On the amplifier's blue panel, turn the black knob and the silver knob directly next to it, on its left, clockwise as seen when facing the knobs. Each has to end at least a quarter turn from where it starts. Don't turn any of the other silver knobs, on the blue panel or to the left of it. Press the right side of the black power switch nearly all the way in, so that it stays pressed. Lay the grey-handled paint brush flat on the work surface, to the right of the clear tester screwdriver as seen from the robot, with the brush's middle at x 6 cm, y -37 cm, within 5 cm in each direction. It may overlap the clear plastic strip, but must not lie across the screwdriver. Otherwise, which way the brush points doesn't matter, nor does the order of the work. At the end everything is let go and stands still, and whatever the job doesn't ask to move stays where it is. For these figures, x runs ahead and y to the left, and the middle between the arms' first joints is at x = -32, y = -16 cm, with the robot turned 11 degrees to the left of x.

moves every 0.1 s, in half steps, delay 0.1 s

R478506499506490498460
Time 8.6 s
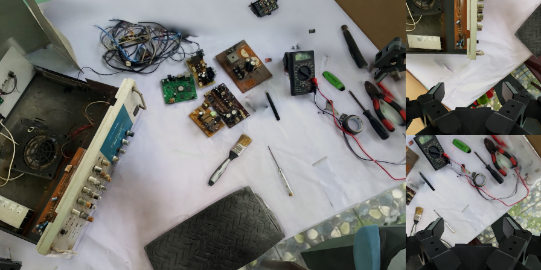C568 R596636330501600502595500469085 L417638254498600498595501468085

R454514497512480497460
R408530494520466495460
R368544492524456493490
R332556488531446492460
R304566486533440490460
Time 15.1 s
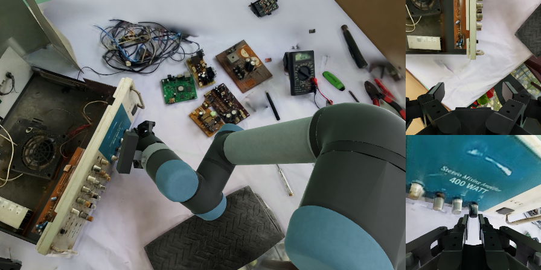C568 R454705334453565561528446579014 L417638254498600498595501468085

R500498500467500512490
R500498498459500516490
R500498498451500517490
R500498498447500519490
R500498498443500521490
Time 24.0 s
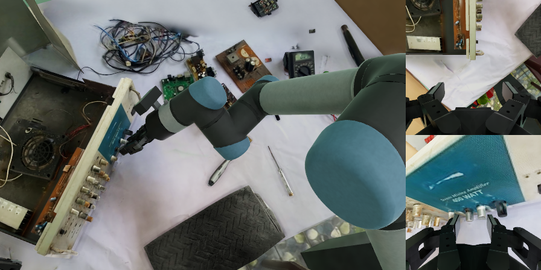C568 R450702324426565482528554579040 L417638254498600498595501468085

R493504486484500505500
R493502484482500507500
R493496484480500507500
R495492486479500509500
R497488490479500509500
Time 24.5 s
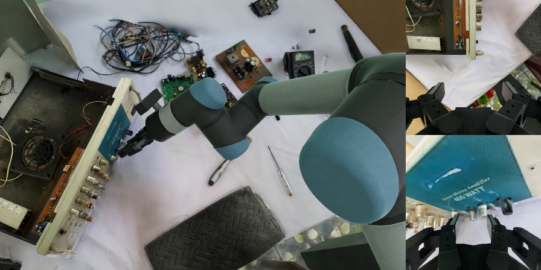C568 R449703322424561477527561574040 L417638254498600498595501468085

R498486494479500509500
R498486498486500507500
R498488500490500505500
R512490497494500504500
R525492491
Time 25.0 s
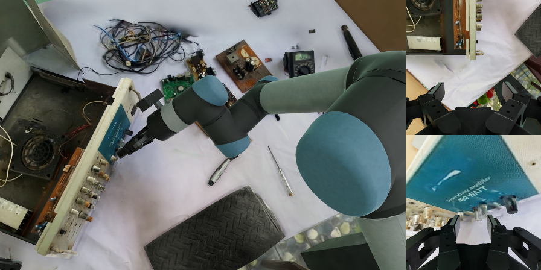C568 R449701321422556472524569568040 L417638254498600498595501468085

R540476500514506497500
R552460509533512492500
R568452542555520485500
R580452571573526478500
R582464601586530475500
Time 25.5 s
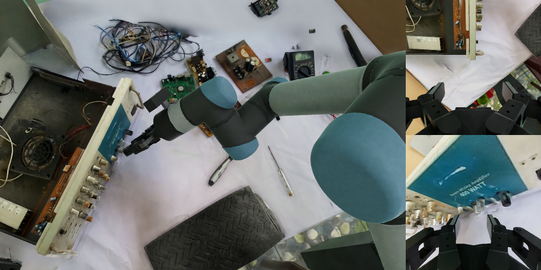C568 R456698324423562484531558575040 L417638254498600498595501468085

R583478623594532474500
R566498636592532474500
R549514643590530475500
R520530627569524480500
R493542612551518485500
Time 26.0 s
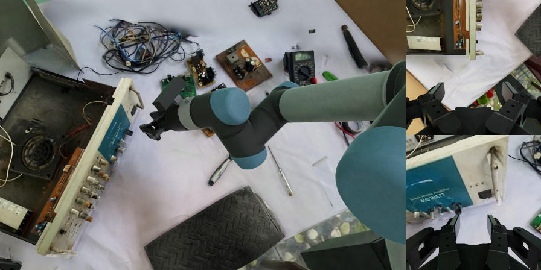C568 R465697342432569523548518586040 L417638254498600498595501468085

R477544585533512490500
R466542564518506495500
R465530544510504497500
R468518530
R473510520
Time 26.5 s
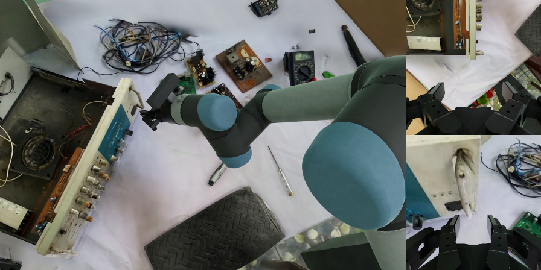C568 R462703355437567539554501584040 L417638254498600498595501468085

R477504515
R481502509
R486500507
R490500503
R492500502
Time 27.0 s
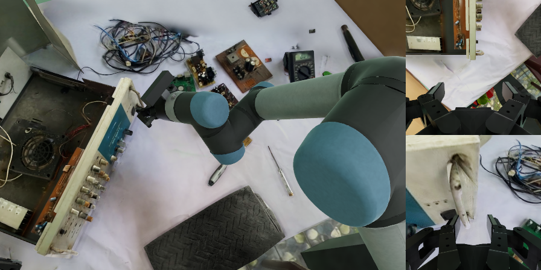C568 R459704357438567540554500584040 L417638254498600498595501468085

R506500492
R519500483
R536484472
R550468463
R553452445498486494500
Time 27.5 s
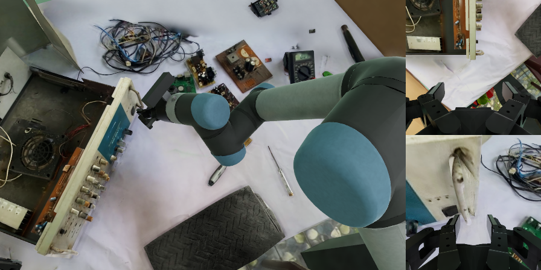C568 R461704356438567540554500584040 L417638254498600498595501468085

R554442431495474486500
R539452424491462479500
R523464423488454475500
R512476441489462479500
R504484460493472486500
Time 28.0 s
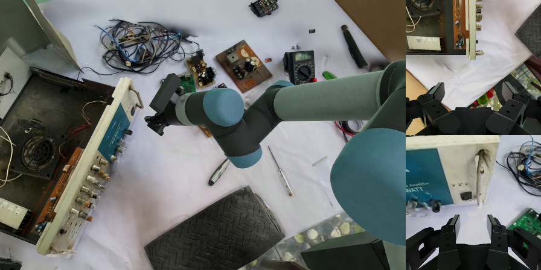C568 R467698346439574527540500592040 L417638254498600498595501468085

R503490476497484492500
R503492488498492498500
R502492494
R500492498
R502494498
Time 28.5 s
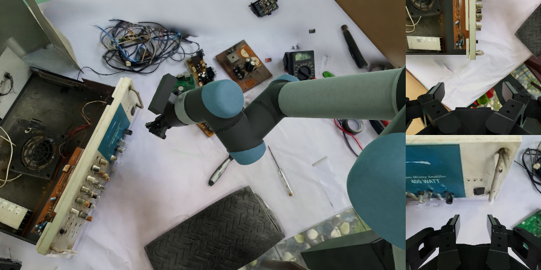C568 R467697343440577521534500594040 L417638254498600498595501468085

R502496500
hold
hold
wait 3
R516488495502488492510
R533474488505474484510
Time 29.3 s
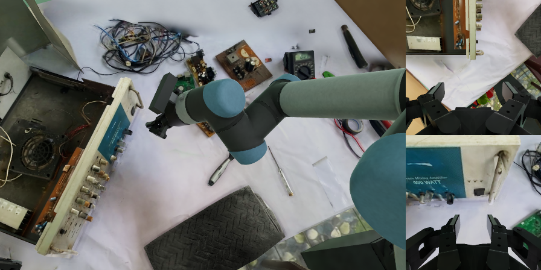C568 R467696343439576521533500594040 L417638254498600498595501468085

R567456478508456472510
R598444470510442465510
R629440460513430457505
R651442453513422451500
R668454448513414447500
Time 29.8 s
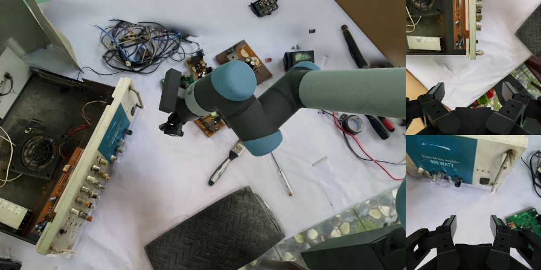C568 R478690340447584512511493599050 L417638254498600498595501468085

R678466445513410445500
R682488445513406445500
R684504443514406443500
R670530448513408445500
R657548454513412447500
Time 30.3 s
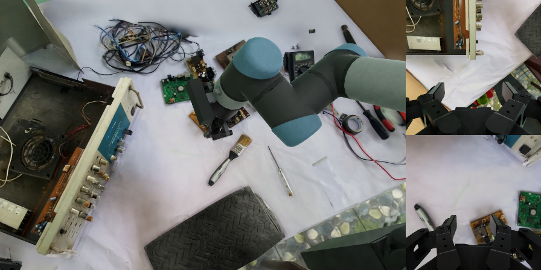C568 R504686332471596500462489592050 L417638254498600498595501468085

R629564462511420451500
R604574470511428457500
R573574478508446466500
R549570485505462476500
R531552490503476484500
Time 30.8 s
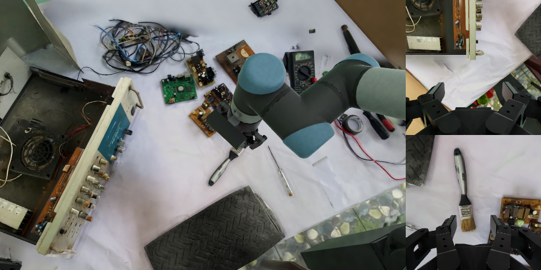C568 R523695327495600500428497569050 L417638254498600498595501468085

R516536493500486492500
R508522495498492496500
R504512494
R502508496
R500506496
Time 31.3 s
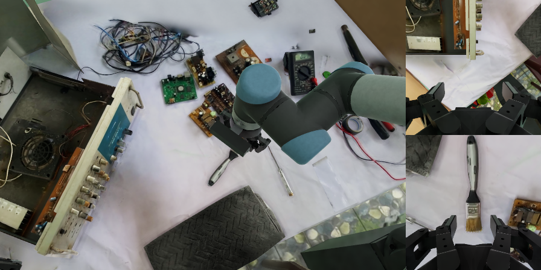C568 R525699326499600500423499564050 L417638254498600498595501468085

R500506498
R500504498
hold
hold
hold
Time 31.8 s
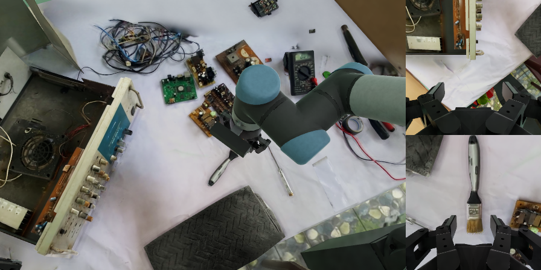C568 R526700326500600499422500563050 L417638254498600498595501468085

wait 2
R494520498
R490542495502498500500
R490556495
R492564496
R496554496
R498540498
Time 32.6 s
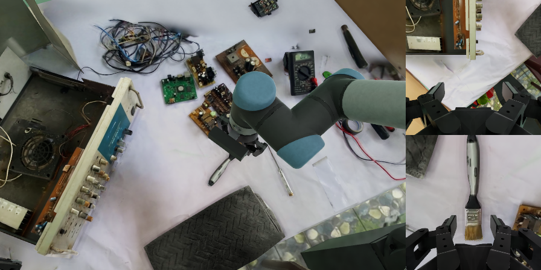C568 R525706325500600500422500563050 L417638254498600498595501468085

R500526498
R500514498
R500508498
R500504498
R500504498500500500460
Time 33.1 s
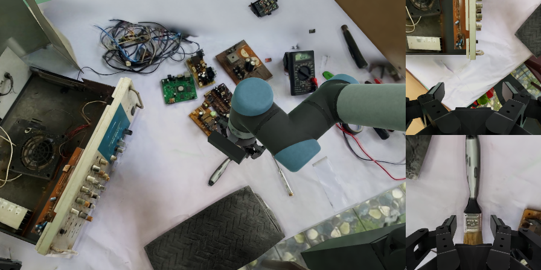C568 R524710325500600500422500562050 L417638254498600498595501468085

R500504500500500500460
R500504500500500500460
hold
R500502500500500500460
R500500500500500500472
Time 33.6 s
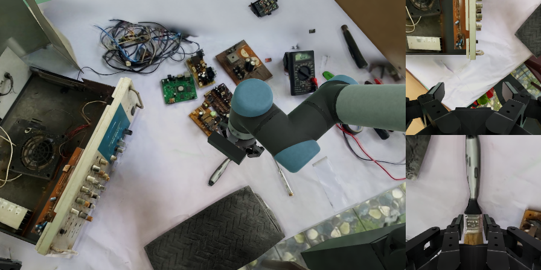C568 R524710325500600500422500562028 L417638254498600498595501468085

R502496498500500500472
R502496498500500500472
R502496500
hold
hold
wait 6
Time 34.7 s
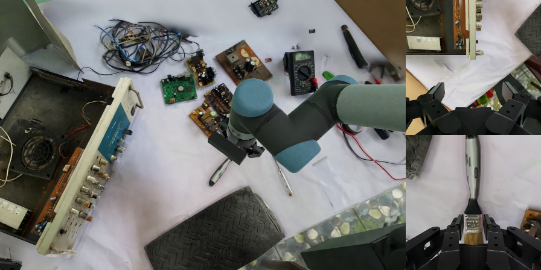C568 R525710325500600500422500562028 L417638254498600498595501468085

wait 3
R500482500
R500464500
R514424501500492500490
R526390504500486500490
R564368508500470500490
R598358510500456500490
R637380514500442500490
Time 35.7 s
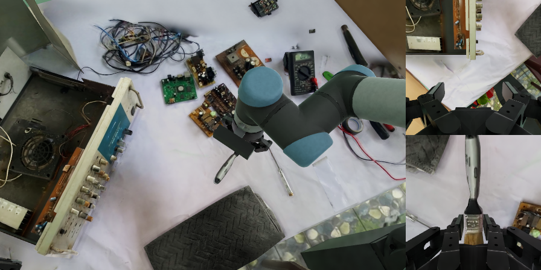C568 R529696326500600500417500556028 L417638254498600498595501468085

R669406514500432500490
R687458516500426500490
R698502514500422500490
R674554511500424500490
R650594509500428500490
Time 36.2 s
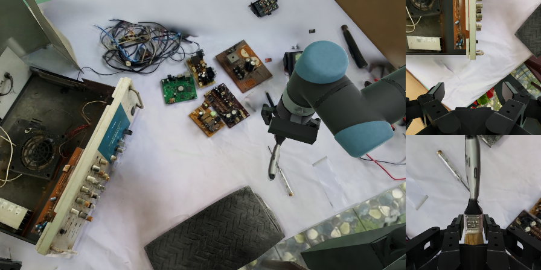C568 R553687328500600500404500526028 L417638254498600498595501468085

R606612505500444500490
R572620502500458500490
R542606501500474500490
R524590499500484500490
R512566499500492500490
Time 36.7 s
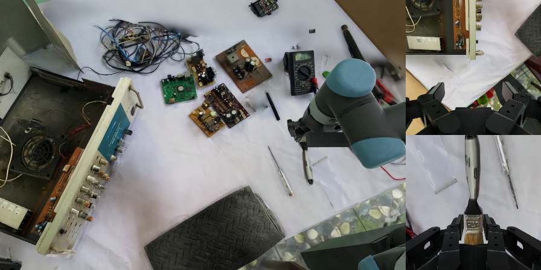C568 R569703329500600500400500498028 L417638254498600498595501468085

R506548498
R502530498
R502518498
R500512498
R500508498
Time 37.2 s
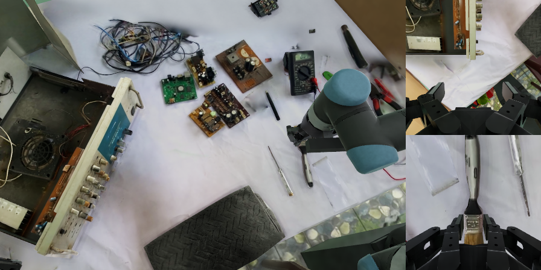C568 R569708329500600500400500496028 L417638254498600498595501468085

R500506498
R500504498
hold
hold
hold
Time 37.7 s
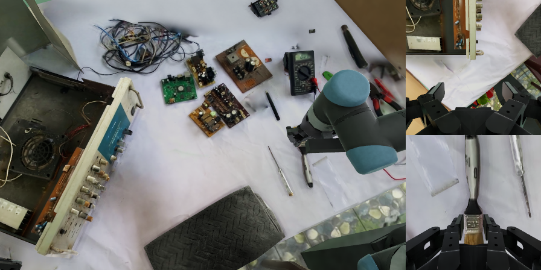C568 R570709329500600500400500496028 L417638254498600498595501468085

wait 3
R500498500500500500522
R500498500500500500522
R500498500500500500522
R500498500500500500522
R500484500500500500521
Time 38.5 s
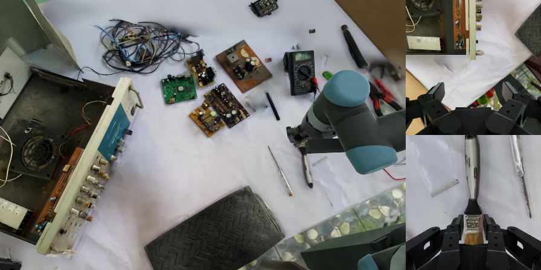C568 R570709329500600500400500496036 L417638254498600498595501468085

R500468500500500500507
R500434496
R498402494
R499382486
R499370480
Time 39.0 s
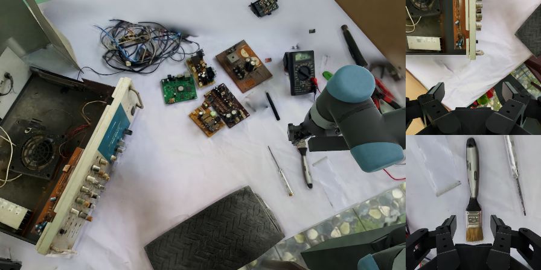C568 R570703328500600499400500496050 L417638254498600498595501468085

R499382476
R499396476
R499426482
R499452490
R498472496
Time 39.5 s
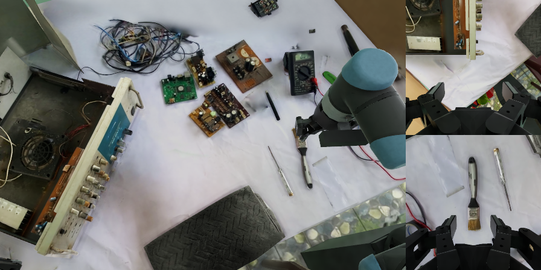C568 R570686324500600499400500496050 L417638254498600498595501468085

R500484500
R500490502
R500494502
R500496502
hold
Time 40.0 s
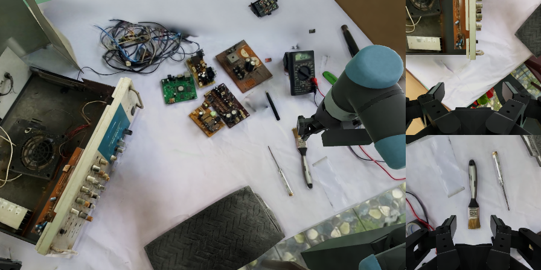C568 R570684324500600500400500496050 L417638254498600498595501468085

hold
hold
hold
hold
hold
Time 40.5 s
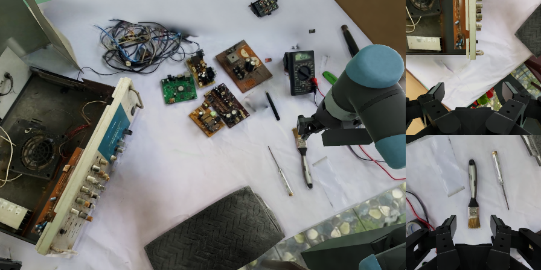C568 R570684324500600500400500496050 L417638254498600498595501468085

hold
hold
hold
hold
hold
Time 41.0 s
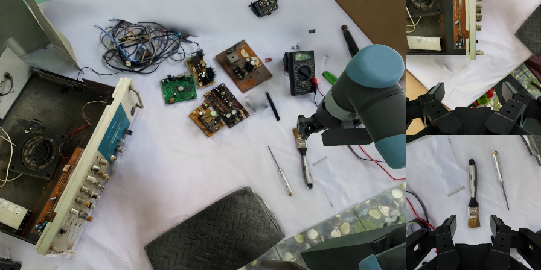C568 R570684324500600500400500496050 L417638254498600498595501468085

hold
hold
hold
hold
hold
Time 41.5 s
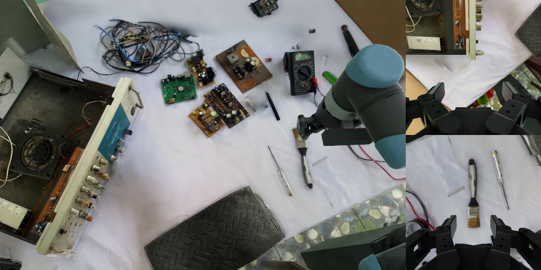C568 R570684324500600500400500496050 L417638254498600498595501468085

done
